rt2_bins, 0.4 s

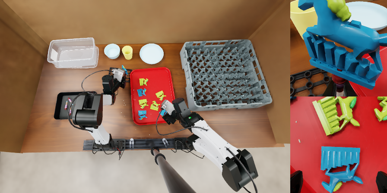R 191 -114 56, 31 37 -88, 76 -65 0, 77. L 454 162 77, 82 -43 -37, -47 -88 -1, 10. Camera 29 30 895, 31 -1 -95, -2 -100 0

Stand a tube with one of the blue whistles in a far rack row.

0 128 128 128 128 128 128 40 136 130 124 128 128 131 246
